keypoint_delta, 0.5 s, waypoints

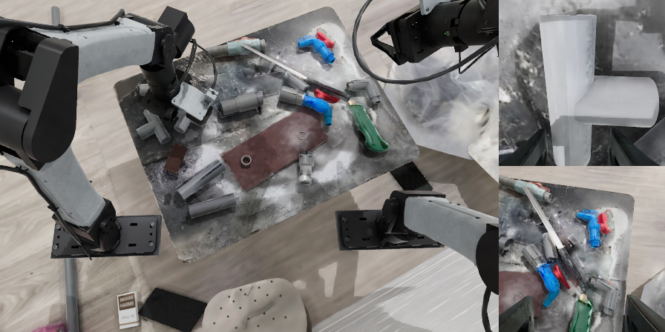R 242 473 387, -35 77 53, 83 0 56, 60. L -157 711 361, -1 100 -1, -39 -1 -92, 42. Camera 731, 2 95 31, 100 -2 0

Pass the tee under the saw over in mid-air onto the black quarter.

L469402487528500488498499510
